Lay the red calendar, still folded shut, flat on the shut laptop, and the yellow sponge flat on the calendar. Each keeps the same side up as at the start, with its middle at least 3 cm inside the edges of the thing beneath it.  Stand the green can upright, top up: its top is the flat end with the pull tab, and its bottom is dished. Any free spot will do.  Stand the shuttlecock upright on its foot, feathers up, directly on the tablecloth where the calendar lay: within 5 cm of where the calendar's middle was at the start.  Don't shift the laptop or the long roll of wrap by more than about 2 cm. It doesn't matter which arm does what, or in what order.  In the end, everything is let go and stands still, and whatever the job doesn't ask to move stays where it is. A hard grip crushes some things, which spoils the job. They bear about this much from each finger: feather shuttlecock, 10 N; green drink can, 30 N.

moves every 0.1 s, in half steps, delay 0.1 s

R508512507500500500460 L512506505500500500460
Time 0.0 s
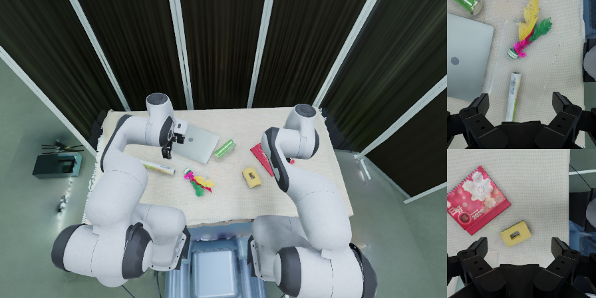C560 R569733376499600501493501400085e560648258 L446734385498600498489498401085e436648269

R517522515500502500460 L523510510500500500460
R532544528500504500460 L547520519500502500461
R546564537498504500470 L570530527500502500471
R553578540496504500479 L584536530498500498481
R559584542496502498489 L592540532498500498491
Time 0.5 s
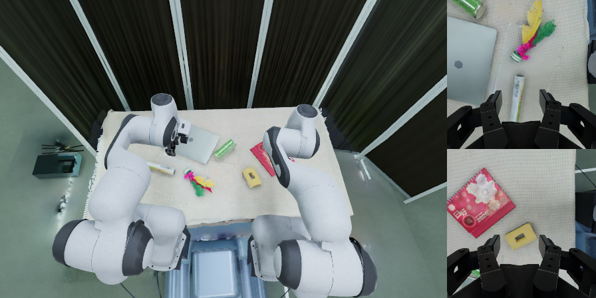C560 R572736380498600503490502401048e560646262 L451736387497600500487499401047e436646271

R561586542496502498500 L592540534
R563586544496502498500 L592540536
R548566533 L572530529
R550564536496500496500 L574530529
R551564540496502496500 L576532529498498498500
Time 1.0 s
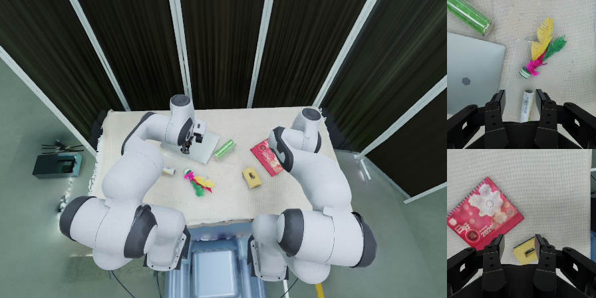C560 R581750387498600502487502401042e562641277 L464742393497600500486499401042e438643282

R557568546 L586536532
R550558538 L572530525
R553564540496500498500 L576532527496498498500
R555566544496502498500 L578534529
R559574548 L588536534496498496500
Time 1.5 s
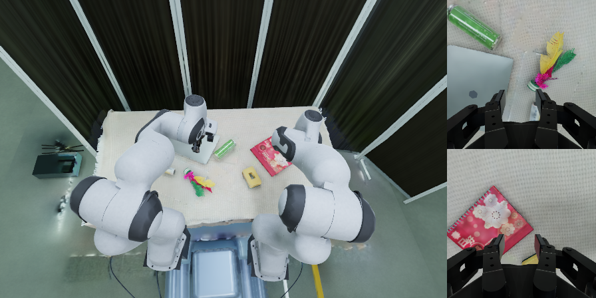C560 R588760393498600502485502401042e565640291 L476747398497600500485500401042e440640293

R549562540 L574532525
R549568541496500498500 L576534527
R549570543496502498500 L580536530498498498500
R553578548 L588538532
R544564537 L572532525
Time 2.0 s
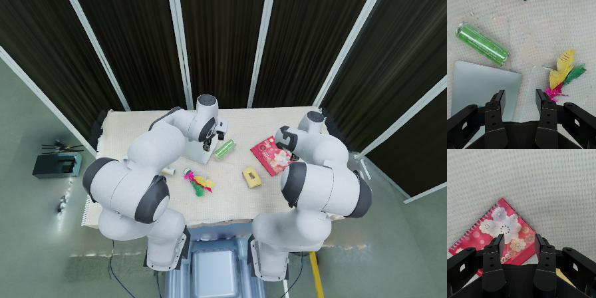C560 R596771400500600501483501402042e568641307 L488752403498600500484500401042e444640304

R542570537496502500500 L574534527498500500500
R539574539 L574536533
R541580543500504502500 L582540538
R538574537 L589544540500500502500
R532564530 L595548543
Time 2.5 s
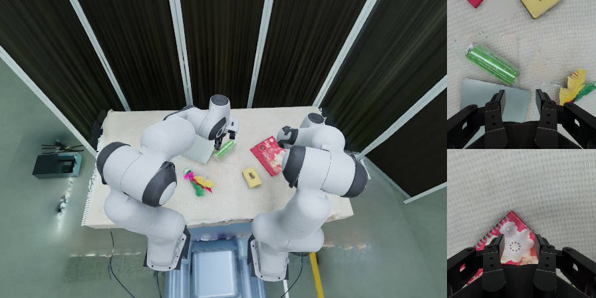C560 R603782406501600501481501402042e571645321 L501758407500600500484500401042e448641316

R524552524 L597548543498502500500
R515534517 L597548545
R509520513 L595548545
R505512508 L593548545
R504508506 L595550545500500502500
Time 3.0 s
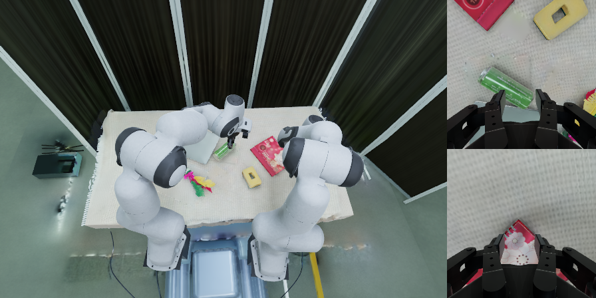C560 R606789409501600500480500402042e573648329 L517765414500600499482500402042e453646331

R504506504 L597550545
R504508504 L597550545
R504508502 L593556543500500500500
R502506502 L589560542
R502504502 L581562542
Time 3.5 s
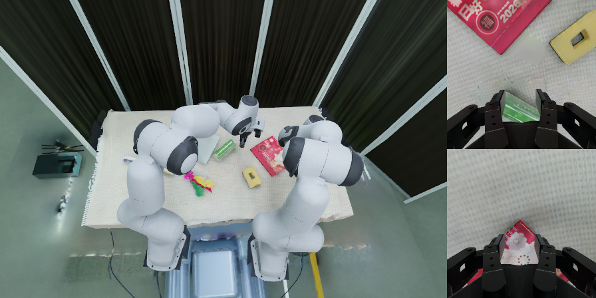C560 R607789409500600500480500402042e574648329 L533772420501600500480500402042e460654343

R500502502 L569564539
L556562534500500502500
L544556529
L534548524
L529538522
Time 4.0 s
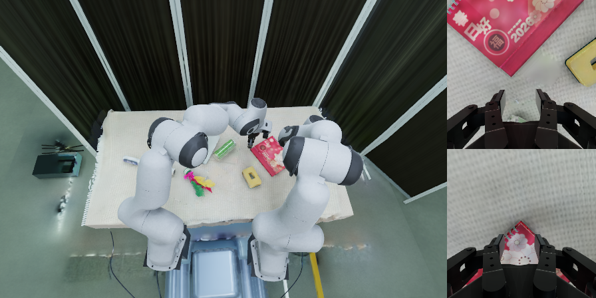C560 R607790410500600500480500402042e574649330 L544782424502600499479499402042e467663353

L523530520
L519526517
L515524515
L513526513
L511526511
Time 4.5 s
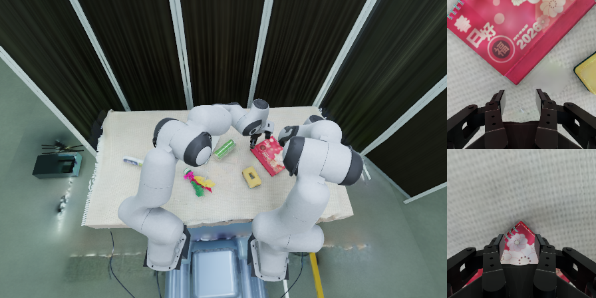C560 R607790410500600500480500402042e574649330 L548786426502600498479499402042e470667356

L511526511
L509520509
L507514509
L503510508
L501508508504498504500
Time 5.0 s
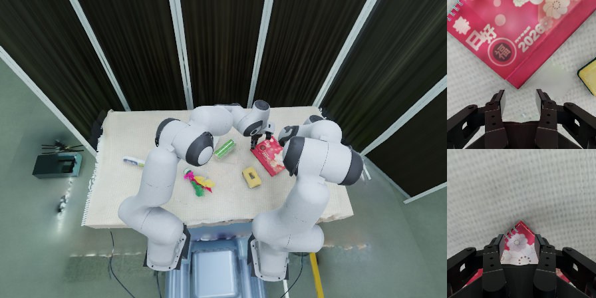C560 R607790410500600500480500402042e574649330 L549788427502600498479498402042e471669357

L501508508504498504500
L502510506
L502508504
L502506502
L500504502
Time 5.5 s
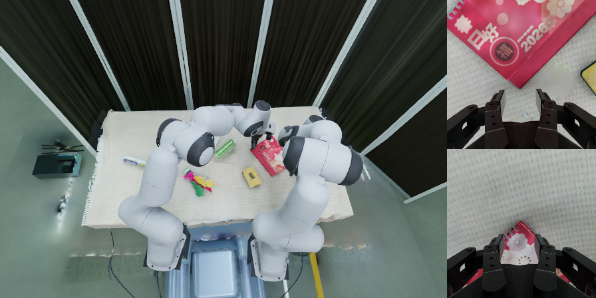C560 R607790410500600500480500402042e574649330 L549789428500600500479500402042e472670357

hold
hold
hold
hold
hold
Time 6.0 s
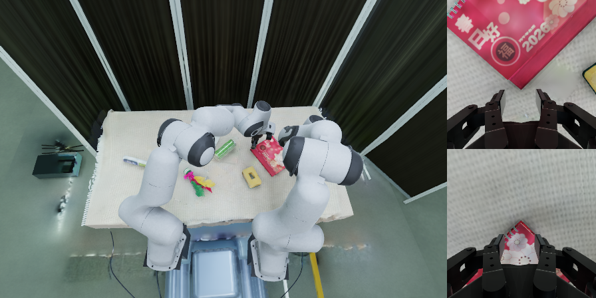C560 R607790410500600500480500402042e574649331 L549790428500600500480500402042e472670358

hold
R504506496 L496506498
R508514495 L492514499
R521534491 L484534501
R529550490 L480548505
R529552490 L482548505
R523558492 L486548501
R516554497 L490542499
R510550501 L492536497
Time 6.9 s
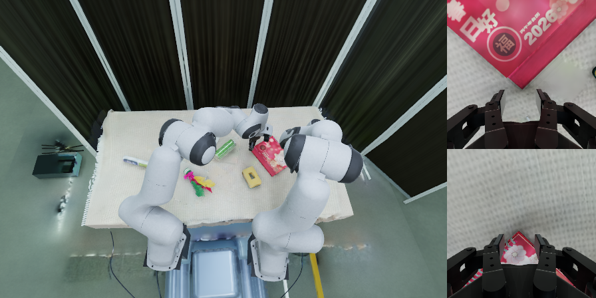C560 R610795408500600501480501402042e576651333 L547797429499600499480499402042e473673360

R508538505 L494526498
R506532506 L496520498
R508528507 L496518498
R507524509 L498514498
R507522509 L498512498
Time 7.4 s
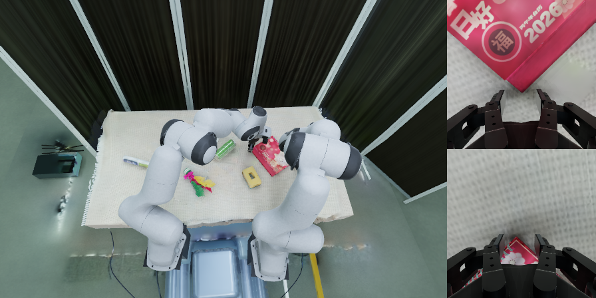C560 R610800407500600500480500402042e577653337 L546801429499600499480499402042e473675361

R507522509 L498510498
R507520509 L498508498
R507520509 L498508498
R508520507 L498508498
R508520507 L498510498
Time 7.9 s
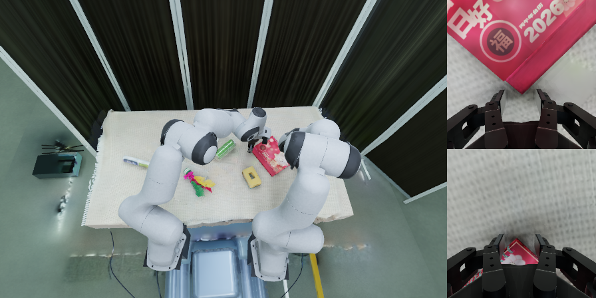C560 R611802407500600500480501402042e577654338 L546802429499600499480499402042e474676362

R508520507 L498510498
R507520509 L500510498
R505520508 L500510498
R505520508 L500510498
R505520508 L500508500
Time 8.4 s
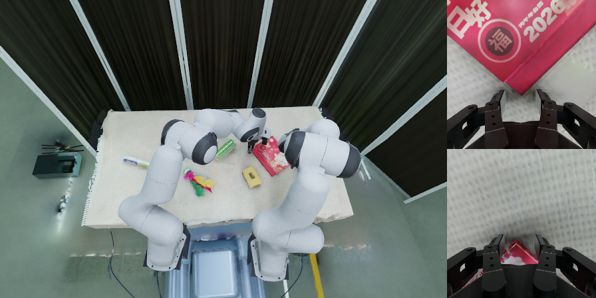C560 R611803407500600500480501402042e577654339 L546804429499600499480499402042e474677362

R508518507 L500508500
R508516507 L500508500
R508514507 L500508500
R507514509 L500508500
R507514509 L500508500
